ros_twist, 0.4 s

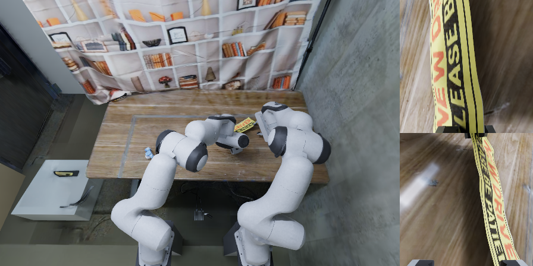R 626 -345 64, 24 56 -80, 79 37 49, 49. L 569 -148 38, 55 19 -81, -74 -35 -58, 10. Camera -131 18 1225, 53 1 -85, 1 -100 0

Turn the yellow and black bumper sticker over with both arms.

right_twist: {linear: {x: 0.000, y: 0.000, z: 0.000}, angular: {x: 0.00, y: 0.00, z: 0.00}}
right_gripper: {position: 0.052}
left_twist: {linear: {x: 0.001, y: 0.000, z: -0.002}, angular: {x: 0.00, y: 0.00, z: 0.00}}
left_gripper: {position: 0.006}
